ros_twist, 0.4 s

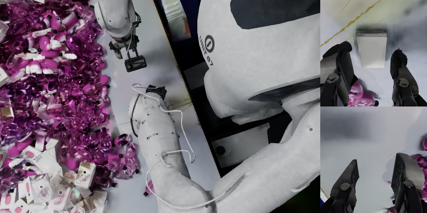R 284 -244 89, 0 1 -100, 100 -1 0, 46. L 284 41 23, 0 0 -100, -80 60 0, 46. Camera 305 202 952, -8 -23 -97, -95 32 0

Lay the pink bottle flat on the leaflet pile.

right_twist: {linear: {x: 0.000, y: 0.000, z: 0.000}, angular: {x: 0.00, y: 0.00, z: 0.00}}
right_gripper: {position: 0.047}
left_twist: {linear: {x: 0.010, y: 0.039, z: 0.041}, angular: {x: 0.00, y: 0.00, z: -0.11}}
left_gripper: {position: 0.046}
